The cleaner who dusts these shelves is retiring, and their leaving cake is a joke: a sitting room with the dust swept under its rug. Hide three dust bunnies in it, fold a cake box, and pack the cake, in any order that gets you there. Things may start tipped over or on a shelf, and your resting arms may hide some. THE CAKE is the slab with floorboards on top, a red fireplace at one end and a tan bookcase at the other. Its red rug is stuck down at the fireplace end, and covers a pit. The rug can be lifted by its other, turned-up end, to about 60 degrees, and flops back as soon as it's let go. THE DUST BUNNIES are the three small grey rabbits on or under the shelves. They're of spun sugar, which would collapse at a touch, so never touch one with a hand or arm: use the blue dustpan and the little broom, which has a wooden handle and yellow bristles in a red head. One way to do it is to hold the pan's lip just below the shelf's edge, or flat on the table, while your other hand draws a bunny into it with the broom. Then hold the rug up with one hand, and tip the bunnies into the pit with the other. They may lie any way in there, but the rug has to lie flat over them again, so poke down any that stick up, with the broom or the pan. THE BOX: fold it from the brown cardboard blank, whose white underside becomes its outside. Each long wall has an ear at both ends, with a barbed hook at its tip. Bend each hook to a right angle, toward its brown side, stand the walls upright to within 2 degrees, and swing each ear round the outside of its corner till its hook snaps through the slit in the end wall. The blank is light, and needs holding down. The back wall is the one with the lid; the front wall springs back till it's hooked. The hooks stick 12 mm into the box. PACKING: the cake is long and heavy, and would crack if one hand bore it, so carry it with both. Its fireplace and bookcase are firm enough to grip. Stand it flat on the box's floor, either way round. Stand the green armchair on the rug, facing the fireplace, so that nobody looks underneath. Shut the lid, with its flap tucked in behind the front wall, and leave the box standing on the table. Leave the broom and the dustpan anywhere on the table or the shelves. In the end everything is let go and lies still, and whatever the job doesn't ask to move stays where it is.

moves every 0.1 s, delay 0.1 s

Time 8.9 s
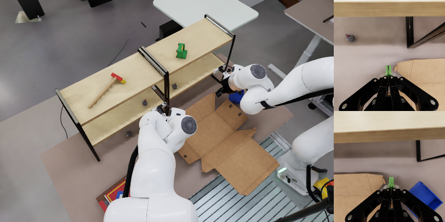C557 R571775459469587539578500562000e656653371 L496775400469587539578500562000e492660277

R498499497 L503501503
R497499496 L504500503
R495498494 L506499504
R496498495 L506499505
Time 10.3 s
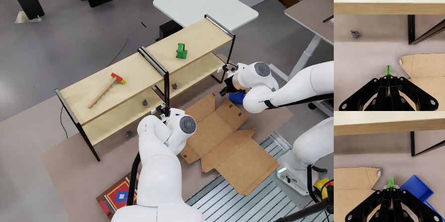C557 R578769454473589536579499562000e663653362 L499769393473590535578499563000e500657268

R523486471492500495500 L522487470492500494500
R529496463490500493500 L529494462490501492500
R532497457489500492500 L533496457489501491500
R536498452488500492500 L537498452488500490500
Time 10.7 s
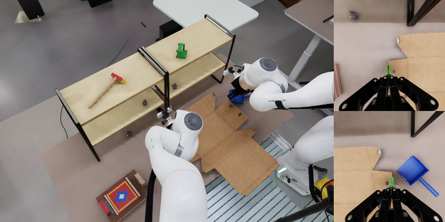C557 R590766440484596523579498561000e675656349 L510766378482596522578500562000e510655256

R536499452487499492500 L537499453488500490500
R535500453487499492500 L535499454489500490500
R532499456488500492500 L534499456490500491500
R527500462490500493500 L529500462491501492500
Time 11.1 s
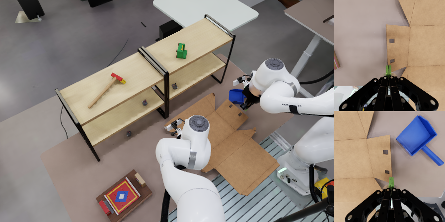C557 R605766421497600506579499561000e686661338 L525766358495600505578500563000e515655246

R523502467491499494500 L526501468491501492500
R517507474493499496500 L519506476493500493500
R514510478494500497500 L516509480495500495500
R509513484495500498500 L512512486496500496500
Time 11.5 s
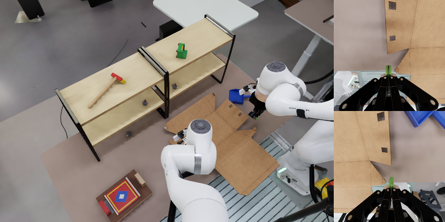C557 R614768409505600496579499562000e691665335 L534769347504600494578501563000e516655242

R506513488496500498500 L509513489497500496500
R503512492497499499500 L506512494497500497500
R502512493497499499500 L505512495498500498500
R501510495 L505509497499500498500
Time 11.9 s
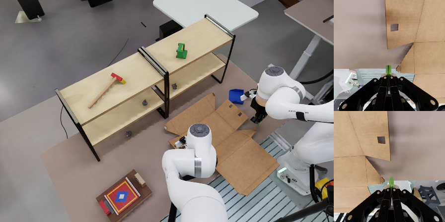C557 R617773406509599491579499562000e691664335 L536774343507599489578501563000e515655244

R500509495497500500500 L505508497499500498500
R499505496 L504505498
R498502498 L502501500
R498499500
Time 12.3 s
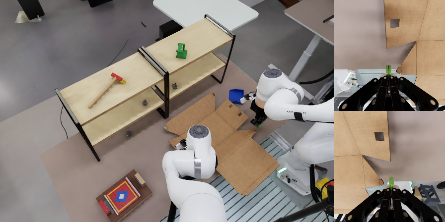C557 R617776405509599489579499561000e690664336 L537776343509599488578501563000e514655246

R498500499
hold
hold
hold
hold
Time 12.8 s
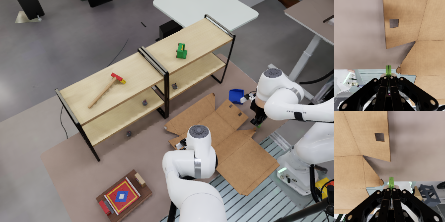C557 R617776405509599489579499562000e690663336 L538776343509599488578500563000e514655246

hold
hold
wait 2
R496499497 L503500503
R493499495 L506499505
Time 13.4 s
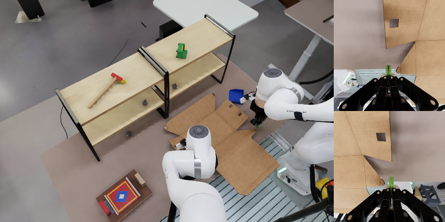C557 R616776404508599489579500562000e690663337 L538776343509599489578500563000e514655246

R493499495 L508498507
R496500498 L504499505
R496499498 L503500504
R495499496 L504500504
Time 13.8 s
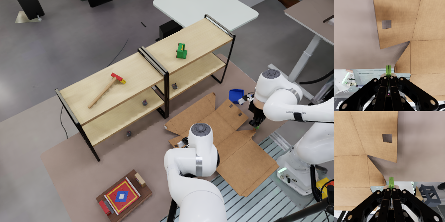C557 R614775403508599488579501562000e690663338 L540775345509599489578500563000e514654248

R494499495 L506499506
R495499496 L505499507
R497499498 L502500504
hold
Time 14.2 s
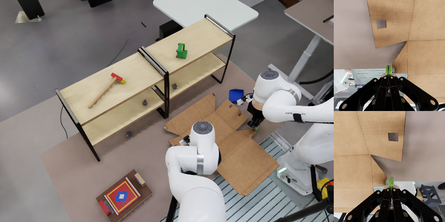C557 R612775401508599489579500562000e690663338 L541775346509599489578500563000e513654249

hold
hold
R505488511502500501540 L491493496500500501540
R511475523504500502540 L482486493501501501540
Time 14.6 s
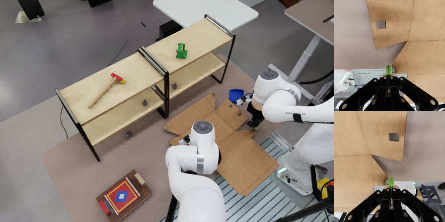C557 R612774403508599490579500562002e691664337 L541775346509599488578500563004e514655247

R499459527507500505540 L476473498504501503540
R483454521509500507531 L478467505507500505531
R460470498507499505521 L475469504506500505521
R452488478504499502511 L469474499504500504512
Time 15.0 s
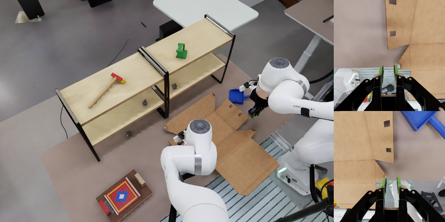C557 R606757410499600501578500562042e692665335 L531762347503600497578500562041e517656237

R444501468 L463485492503500502500
R445500471502500501500 L461492486
R446499472501500502500 L461498481
R445499471502500502500 L462499482
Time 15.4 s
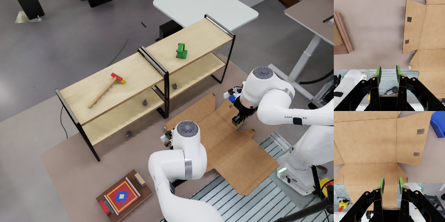C557 R582758397497600503578500563043e685660341 L515758342501600499578500563044e519658228

R446500470502500501500 L463500482
R446500470502500501500 L462500481500499501500
R446499471 L462499481
R446499472502500501500 L462499481
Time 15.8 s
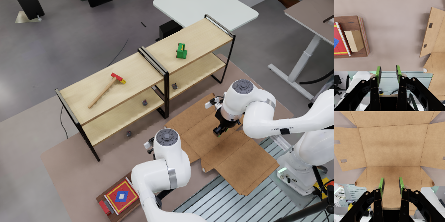C557 R560758383495600505577500563043e672656349 L499757335500600499577501564044e520660221

R445499473503500501500 L462500481
R445500472503500501500 L462500481
R446500472502500501500 L463500481
R445499473502500501500 L462500481
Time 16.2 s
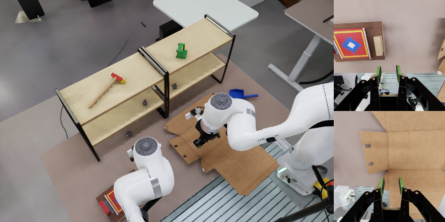C557 R537758370493599508577500564043e655654359 L483757327500600499577501564044e521662218

R444499474503500501500 L462500481
R444499472503500501500 L462500481500500499500
R445499472502500501500 L463500481
R445499473502500501500 L462500481500500500500
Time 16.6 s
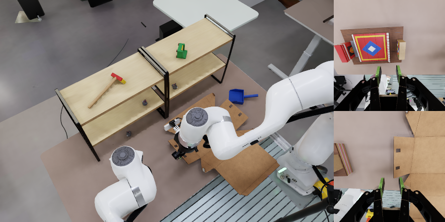C557 R513758357491599510577501564043e633660372 L466757319501600499577500564044e522662218

R446498473503501501500 L463500482
R446498473503501501500 L463500483
R452498477503500501500 L467501486
R457497481 L470500487500499500500
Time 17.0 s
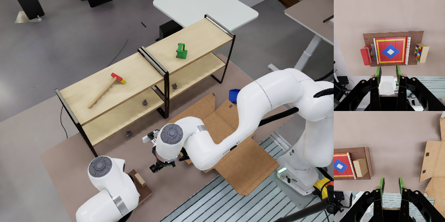C557 R492758345489599513577500564043e613672377 L451757312500600499577500564044e522661219

R465497485502500501500 L476500490
R470497487 L480500491
R477498491 L484501494
R480498493502500500500 L486501494
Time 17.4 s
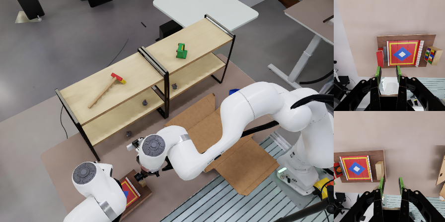C557 R480758338488598514577500564043e601683372 L443757308500600499576500565044e520660222

R483498495 L488500495
R485499495 L490500496
R488498498 L492500497
R490498499 L492500498
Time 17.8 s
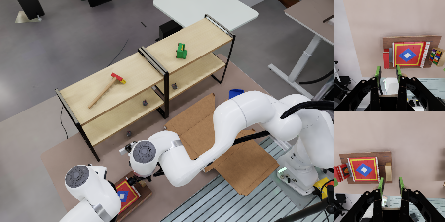C557 R474758335488598515576500565043e596689367 L439757306500600499576500565044e519659223

R494498500 L495500499
R497499502 L498500500
R499499503
R499498503
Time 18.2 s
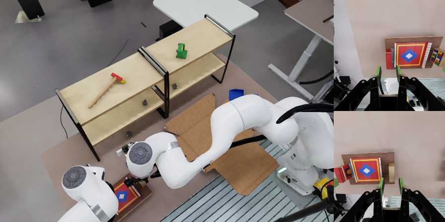C557 R472758334488598515576499565043e594692366 L438757306500600499576500565044e518659224

R500498503
R500498503
R500499503
R500498503
R500498503
R500498503
R500499503
R500499503
R500499502
R500499502
R499499502
R499499502
R500499502
R500499501
hold
R499499501
R499499502
R499499502
R500499502
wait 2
R498509502 L499511500
R497520502 L499522501
R496525502 L499525502
R496521502 L500520502
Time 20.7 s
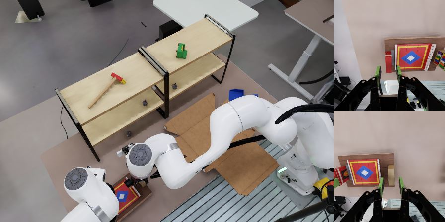C557 R472765335488598515576499565043e593693366 L438765306501600499576500565044e517658225

R498513501 L500513500
R499512500 L500513500
R499511501 L499511500
R499510502 L500510500
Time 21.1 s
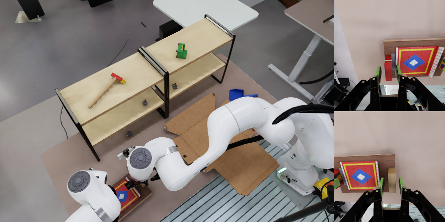C557 R472770335488598515576499565043e593694367 L438770306500600499576500565044e515657228

R499505501 L500505500
hold
hold
hold
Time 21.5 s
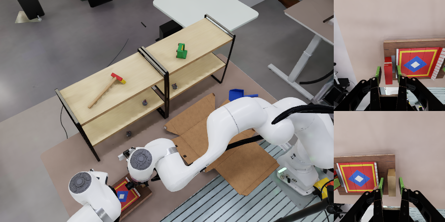C557 R471772335488598515576499565043e593694367 L438771306500600499576500565044e514657228

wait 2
R500500500501500501460 L500499500500500500460
R500500500501500501460 L500499500500500500460
R500500500500500500460 L500499499500500500460
R500499501500500500470 L501500499500500500470
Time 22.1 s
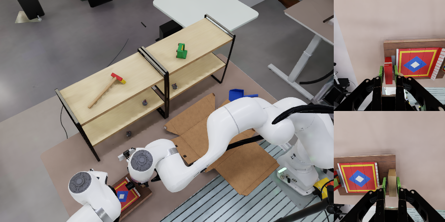C557 R471772335487598517576499564019e593694367 L437771306500600499576500565021e514657228

R499499500499500500480 L501500500500500500480
R499499500500500500480 L501500500500500500481
R499499500500500500480 L501500500500500500481
L501500500500500500481
hold
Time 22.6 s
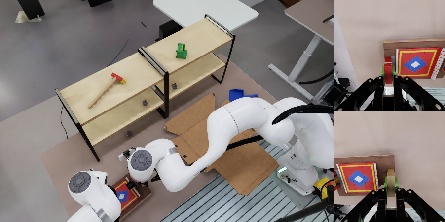C557 R472772335488598516576499564019e593694367 L437771306500600499576500565019e514657228

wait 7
R499483500 L501483500
R499466500 L501467500
R503452502 L504453503
R506453504 L508454505
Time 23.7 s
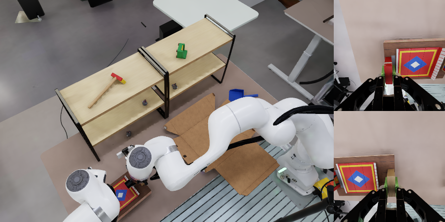C557 R472761335488598517576499565019e595691367 L438760306500600499576501565019e517658225

R517467515 L519468515
R526477522 L528477523
R536490529 L537490530
R536496528 L537496530
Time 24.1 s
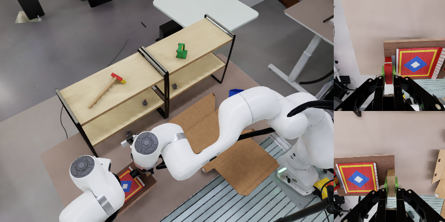C557 R482750344489598517576498565019e604680370 L448750315500600499576501565019e520660222

R535500527499501502490 L536499529
R535499528 L536499530
R535498529 L536498531
R536498528 L536498530501501499490
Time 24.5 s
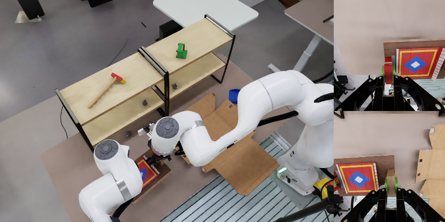C557 R496750355488598516577499564019e620666374 L463750326500600499576501565019e519659223

R535498527 L535498530
R536498528 L535498530
R536499528 L535499531
R536499528 L535499532
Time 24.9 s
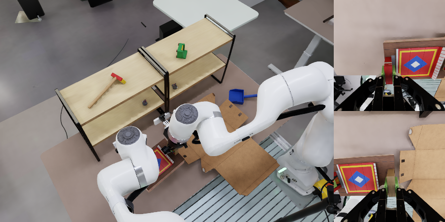C557 R511750367488598516577499564019e636658371 L477750338500600500576500564019e516657227

R536499528500501501490 L535499531500501499490
R536499528 L535498531
R536499528 L535498531
R536499528 L535498531
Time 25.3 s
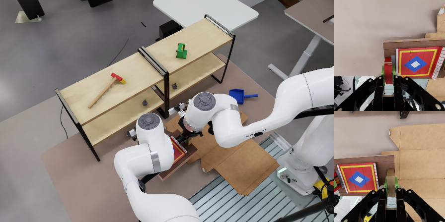C557 R526750379488598516577499563019e650654365 L492750350500600499577500564019e513655235

R536499528 L536498532
R536499528 L535499532
R535499528 L535498532500501500490
R535499528500501501490 L534498532
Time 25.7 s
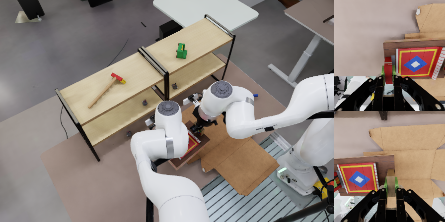C557 R541750391488598516578499563019e662653358 L507750362500600499577500564019e510654246

R535499528 L535498531
R536500528 L535499531
R536500528 L535499532
R536499528 L535498532500501500490
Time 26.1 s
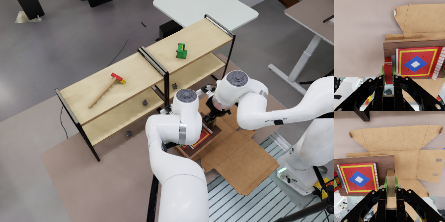C557 R556750403488598516578499563019e672654354 L522750374500600500577500563019e507655258

R534500527 L533499530
R532502525500501501490 L532500529
R526508520 L525507523
R520513516 L520512519
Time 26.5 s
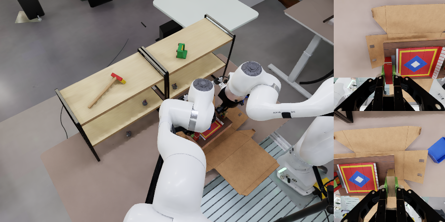C557 R569751413488598516578500562019e679656351 L535751385500600499578501563019e503657271

R510517508 L510516511
R505517504 L504517507
R500515501 L501515504
R500514500 L500513503
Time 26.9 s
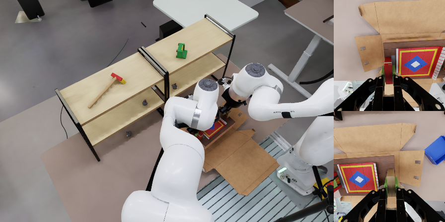C557 R572758415487598516578500562019e679656351 L538758387500600499578501563019e502659277

R500511500 L500510503
R500509500 L500509503
R500505501 L500505504
L500501504
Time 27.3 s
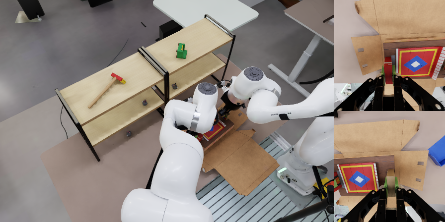C557 R572762415487598516578500562019e678655352 L537762387500600499578501563019e502660278

L500499504
L501498503
L501499503
L501499503
L501499503
L501499502
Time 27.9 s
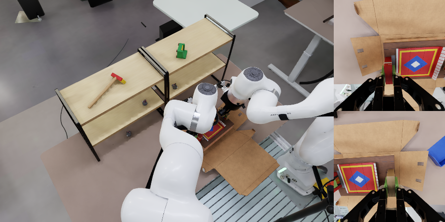C557 R572762415487598516578500562019e678655352 L537762387500600499578501563019e501660279

L500499503
L500499503
L500499503
L500499502
L500499502
L500499502
L500499502
L500499502
L501499502
L501499502
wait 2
R501505499500501500490 L501505502500501499490
R502510498 L501510503
R502514499 L501513503501502499490
R500513500500501500490 L500513503
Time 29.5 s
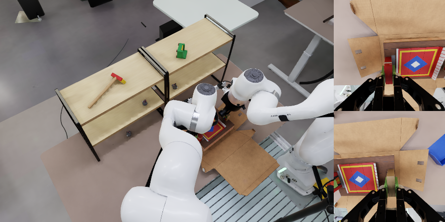C557 R573765415487598517579500561019e677655352 L538765388501600498579500562019e501661280

R499512500 L499511503
R499512500 L500511502
R499511500 L500510501
R499510500 L500509501
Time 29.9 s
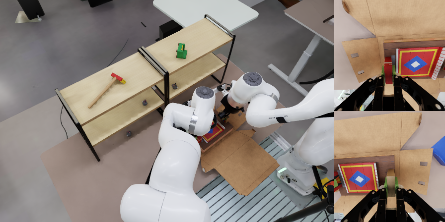C557 R573769415488598516580500560019e675655353 L538770388501600499579500561019e500661282

R499505500 L500504502
R499502500 L500501502
hold
hold
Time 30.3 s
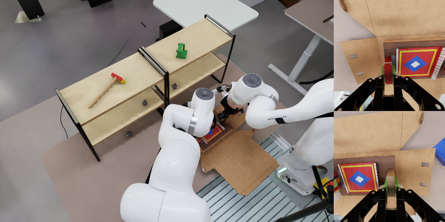C557 R573770415487598516580500560019e674655353 L538771388501600499579500561019e500662283

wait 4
R500502500500500499524 L501501501500500501525
R500502500500500499524 L501501501500500501525
R500501500500500499524 L501501501500500500524
R502503500500500499516 L497503498500501500515
